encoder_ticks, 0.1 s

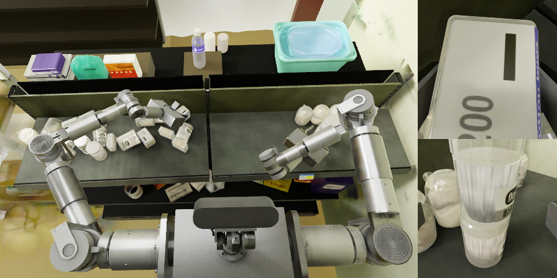R joints 3 87 -29 -111 51 132 151, 443 -412 132, 65 -72 -24, -74 -67 1, 78. L joints -3 56 11 -87 96 -41 165, 608 184 66, 46 -44 -77, -68 -73 1, 51. Camera -47 39 1086, 45 1 -89, -2 -100 -2
2083,3035,1720,788,2625,3554,3768,78,2012,2690,2178,1059,3136,1577,3930,51

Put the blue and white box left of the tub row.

2081,3035,1717,792,2622,3552,3766,78,1948,2692,2189,1051,3088,1554,3931,46
